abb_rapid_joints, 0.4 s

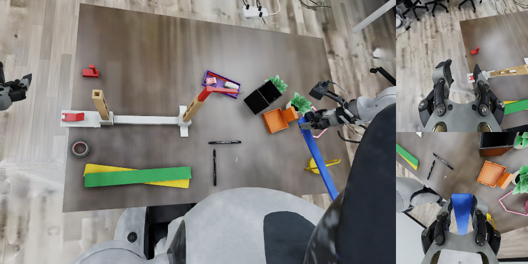R joints -90 16 86 -106 22 -22 64, 337 -363 229, 5 38 -92, 56 -78 -29, 44. L joints -33 20 35 -108 12 -10 -24, 434 490 270, 82 -16 -56, -19 -98 0, 47. Camera 141 208 875, 24 -26 -94, -6 -96 26
T_ROB_R: MoveAbsJ [-90.4,15.8,86.3,-106.1,21.9,-22.2,63.8], vmax, fine, tool0;
T_ROB_R: g_MoveTo 44.3;
T_ROB_L: MoveAbsJ [-32.5,20.3,34.9,-108.1,12.0,-10.1,-23.7], vmax, fine, tool0;
T_ROB_L: g_MoveTo 46.8;

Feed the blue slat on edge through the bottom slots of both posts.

T_ROB_R: MoveAbsJ [-74.1,17.4,66.1,-101.0,32.3,-21.9,58.1], vmax, fine, tool0;
T_ROB_R: g_MoveTo 0.0;
T_ROB_L: g_MoveTo 46.9;
